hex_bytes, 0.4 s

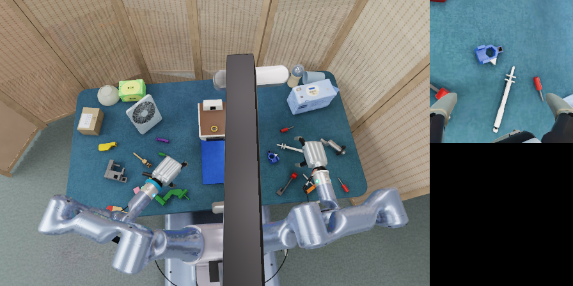R 342 1090 399, -36 87 33, -3 -37 93, 99, tips 5 44 132, 6 159 139, -7 87 84, -25 86 81, -44 91 80. L -152 1118 304, 31 95 5, 51 -21 84, 84, tips -1 44 137, -1 145 145, 11 83 87, 29 84 82, 48 90 80. Camera 1253, 0 93 37, 100 1 0

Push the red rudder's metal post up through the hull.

80080080080080080000080080080080080080080080080080080080080080080067B93C946960773A0650780384A80680A7AE806800800800800800800800800800
